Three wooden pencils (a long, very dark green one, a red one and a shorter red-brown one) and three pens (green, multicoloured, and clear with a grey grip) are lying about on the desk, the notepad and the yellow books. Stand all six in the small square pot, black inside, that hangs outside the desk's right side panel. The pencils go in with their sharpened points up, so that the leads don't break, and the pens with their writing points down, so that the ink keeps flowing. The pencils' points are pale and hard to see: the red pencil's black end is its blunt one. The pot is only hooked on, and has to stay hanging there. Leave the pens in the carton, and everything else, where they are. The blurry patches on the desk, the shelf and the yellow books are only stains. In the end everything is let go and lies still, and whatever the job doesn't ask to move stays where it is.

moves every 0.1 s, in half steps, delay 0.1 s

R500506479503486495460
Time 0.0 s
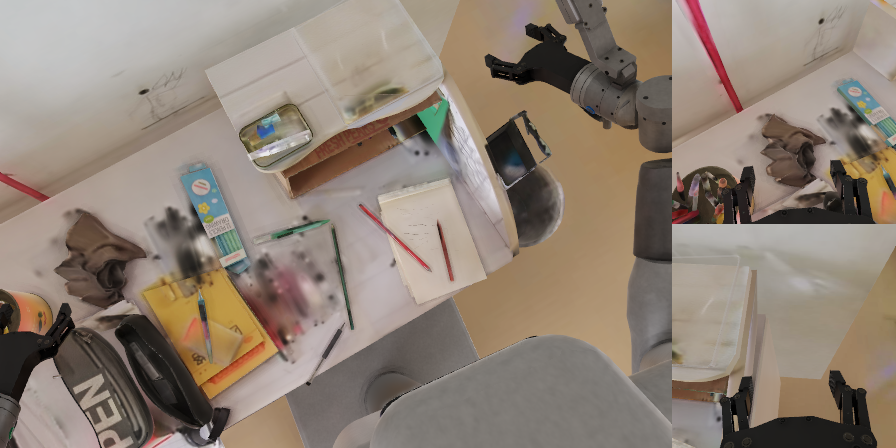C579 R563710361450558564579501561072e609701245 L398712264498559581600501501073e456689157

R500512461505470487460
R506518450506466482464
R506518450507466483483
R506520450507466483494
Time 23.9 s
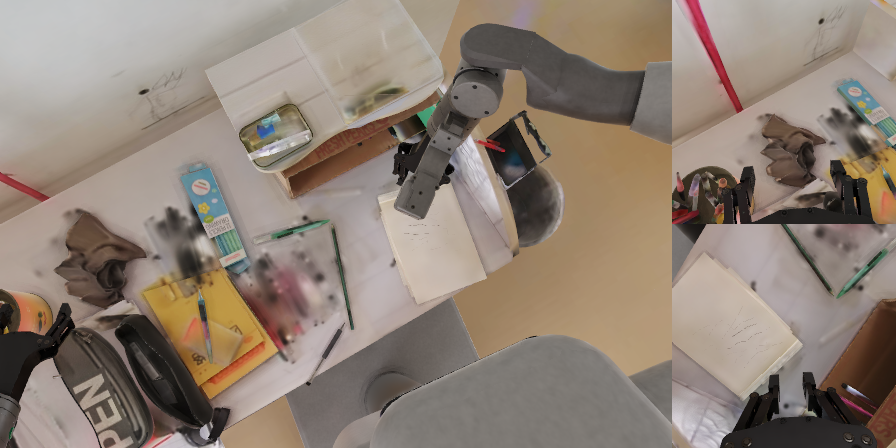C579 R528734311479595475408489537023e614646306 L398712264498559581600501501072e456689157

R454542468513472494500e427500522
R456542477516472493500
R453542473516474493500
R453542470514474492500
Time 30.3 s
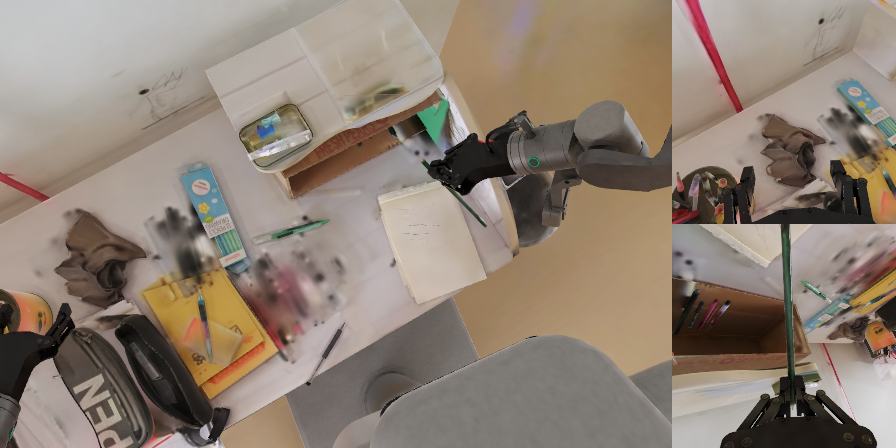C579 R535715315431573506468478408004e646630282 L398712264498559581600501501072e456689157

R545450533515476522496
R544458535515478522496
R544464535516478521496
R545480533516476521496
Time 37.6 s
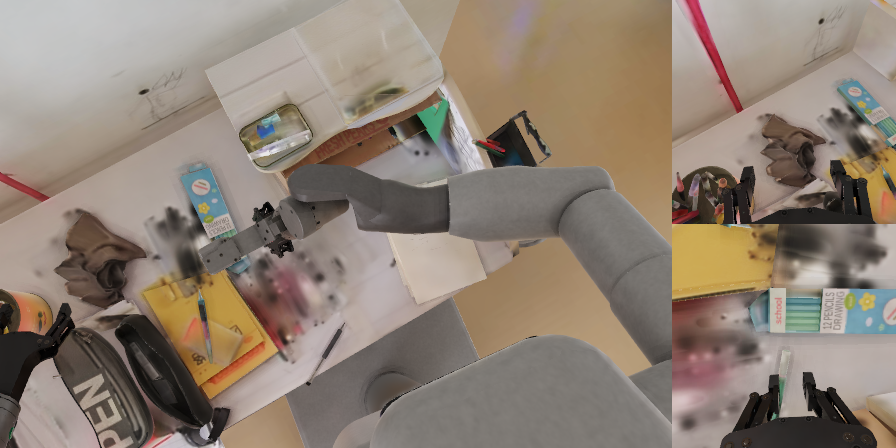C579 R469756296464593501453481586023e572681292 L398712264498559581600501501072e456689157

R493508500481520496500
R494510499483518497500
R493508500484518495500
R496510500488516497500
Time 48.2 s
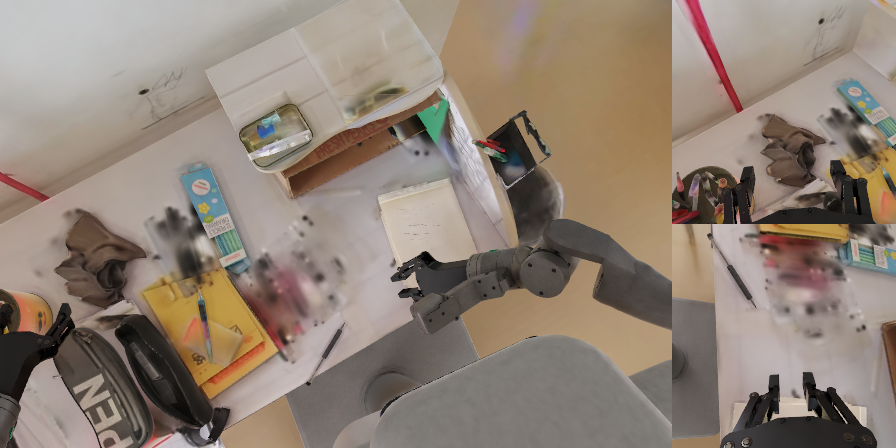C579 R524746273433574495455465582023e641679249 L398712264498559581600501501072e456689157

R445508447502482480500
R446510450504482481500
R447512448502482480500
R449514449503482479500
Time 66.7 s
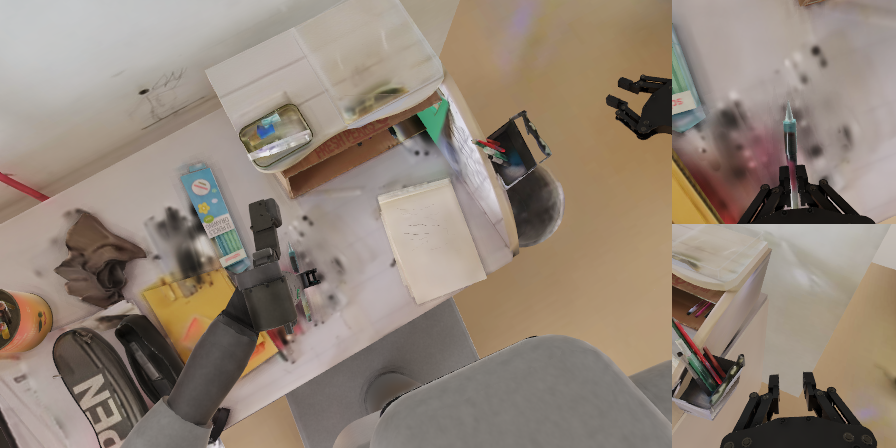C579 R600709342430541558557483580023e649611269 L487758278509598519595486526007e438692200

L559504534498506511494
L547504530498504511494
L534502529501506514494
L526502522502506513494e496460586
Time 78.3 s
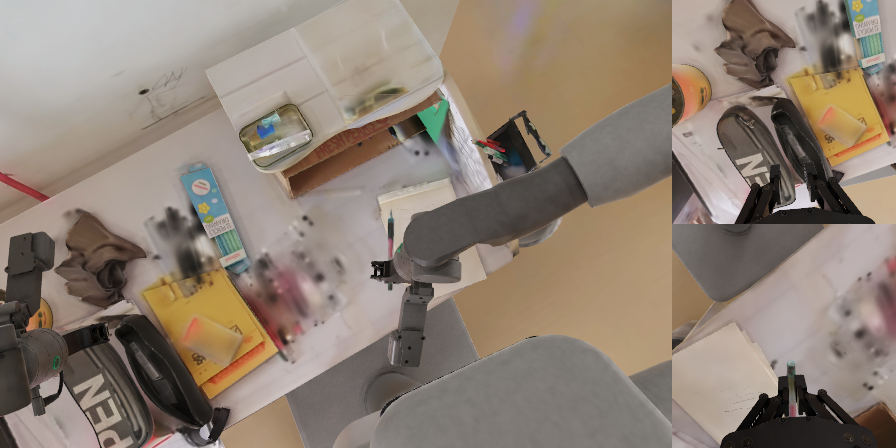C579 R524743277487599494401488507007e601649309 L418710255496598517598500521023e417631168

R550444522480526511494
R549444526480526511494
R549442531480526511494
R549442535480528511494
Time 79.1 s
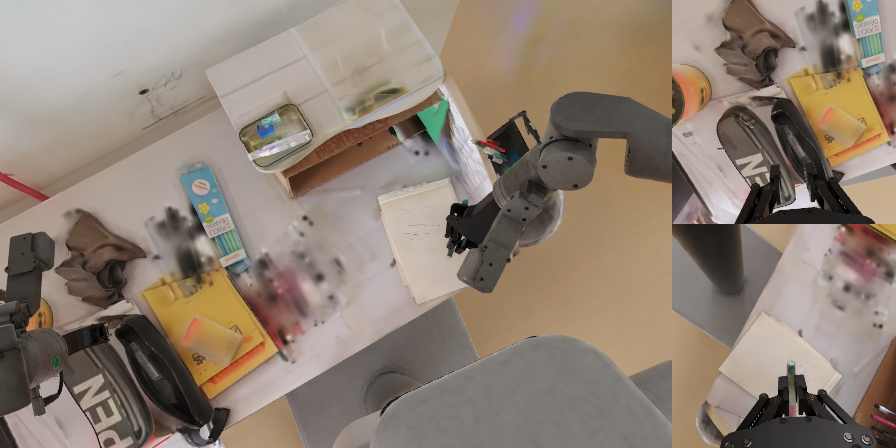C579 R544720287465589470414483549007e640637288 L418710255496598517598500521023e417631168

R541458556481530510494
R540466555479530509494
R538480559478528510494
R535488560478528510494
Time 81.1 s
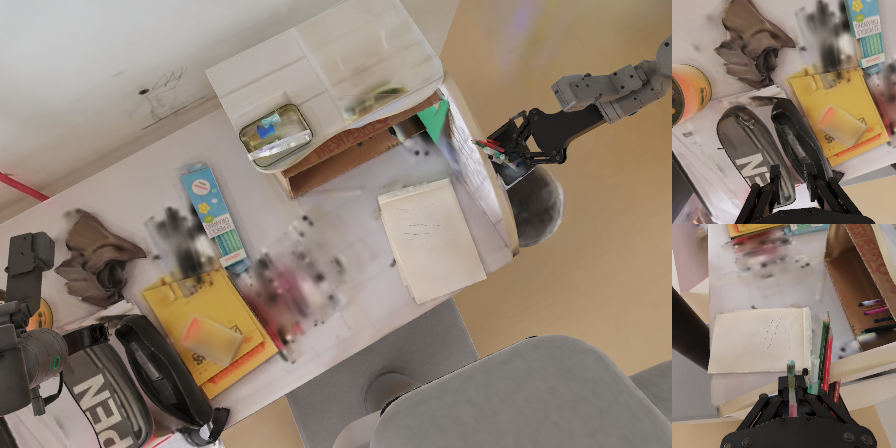C579 R566728322425557466463506593007e641642287 L418710255496598517598500521023e417631168

R501514498
R500514500
R500514500
R501510498
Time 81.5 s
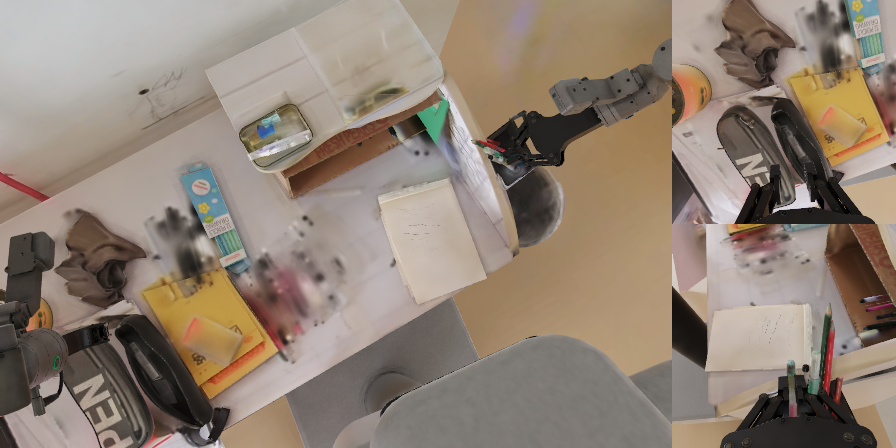C579 R566731322425557466463506593007e640643288 L418710255496598517598500521023e417631168

R501504498
hold
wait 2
R500502500500500500518
R500502500500500500518
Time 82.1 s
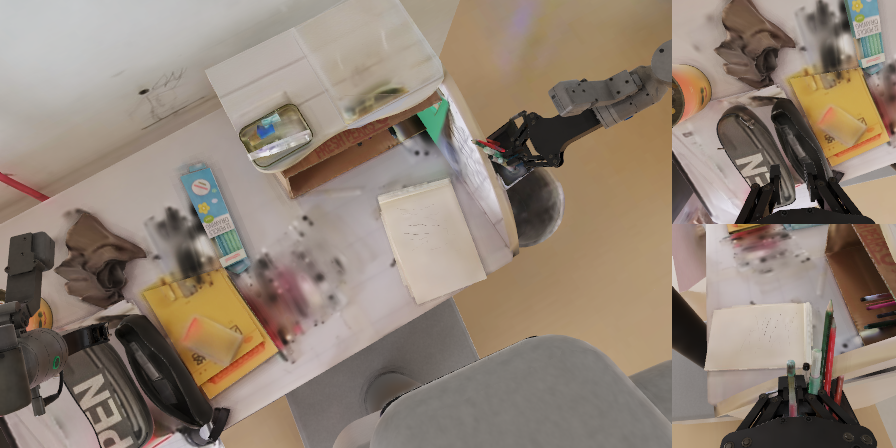C579 R566731322425557466463506593008e640643288 L418710255496598517598500521023e417631168

R515476506500500500514
R529448514
R544426528
R550420529
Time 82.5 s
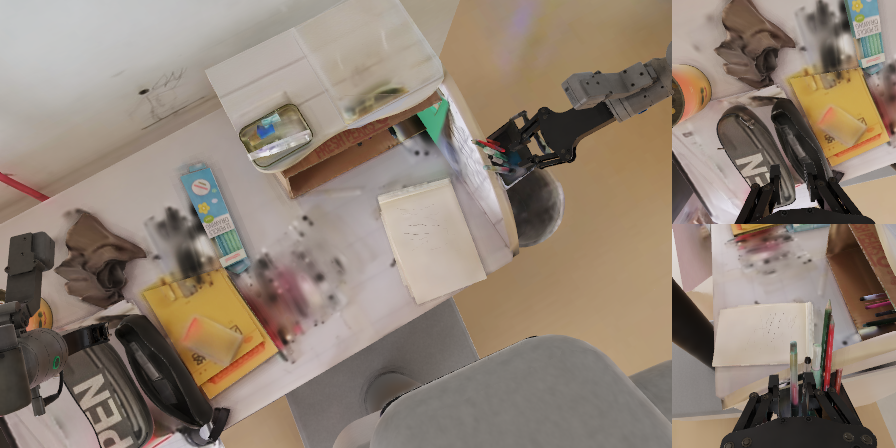C579 R571725323425557465463508592023e642641286 L418710255496598517598500521023e417631168

R549428531
R544438528
R530460520
R518478513
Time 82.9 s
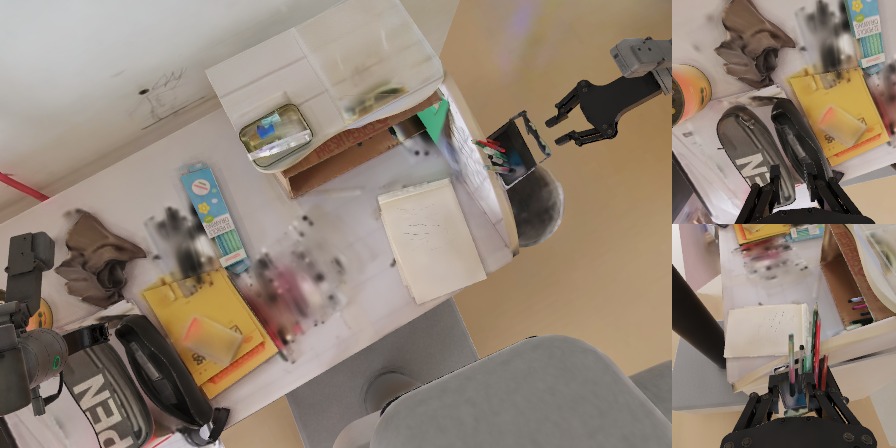C579 R579712327425556466463507593023e645636283 L418710255496598517598500521023e417631168

R511484509
R511482509
R511482509
R511484509
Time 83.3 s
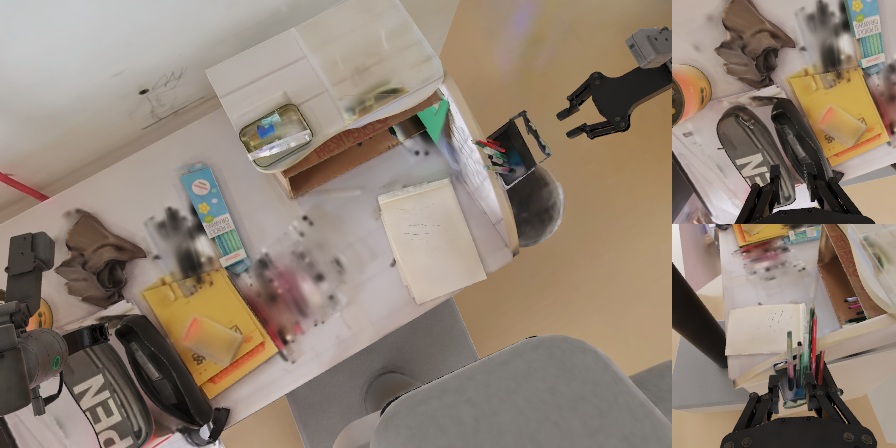C579 R582709328425556466464507593023e643630285 L418710255496598517598500521023e417631168

R507490504
R505496503
hold
hold
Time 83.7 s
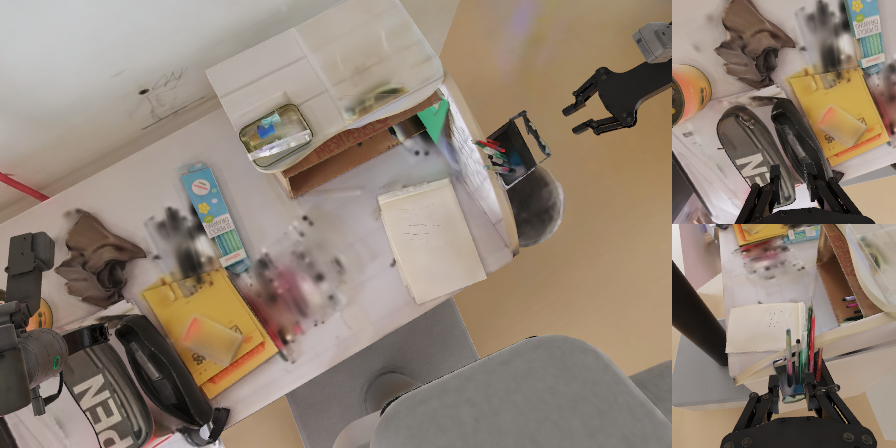C579 R583708329425557466463507593023e642627287 L418710255496598517598500521023e417631168

hold
hold
hold
hold
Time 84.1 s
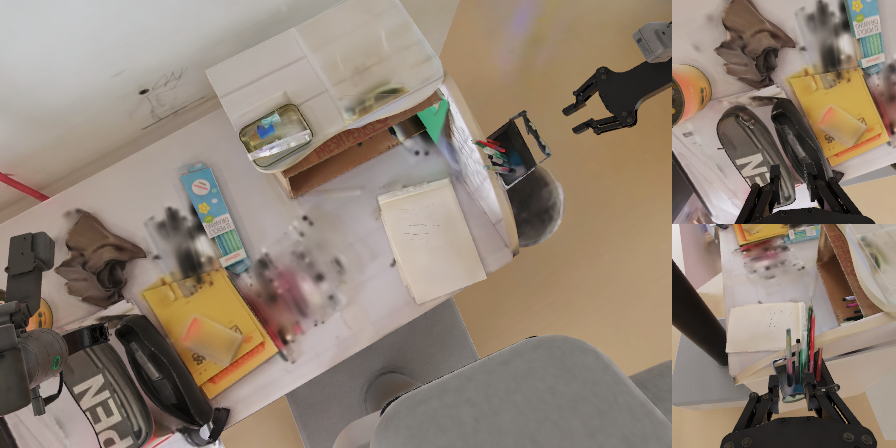C579 R583708329425557466463507593023e642626287 L418710255496598517598500521023e417631168

hold
hold
hold
hold
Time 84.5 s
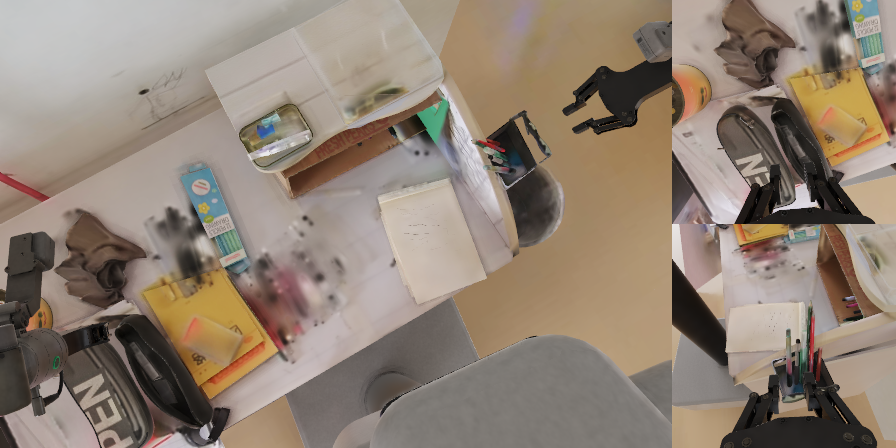C579 R583708329425557466463507593023e642626287 L418710255496598517598500521023e417631168

hold
hold
hold
hold
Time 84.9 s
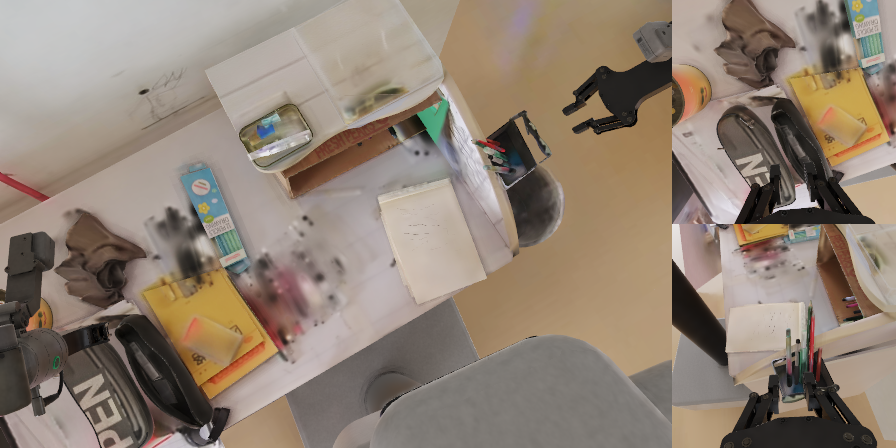C579 R583708329425557466463506593023e642626287 L418710255496598517598500521023e417631168

done
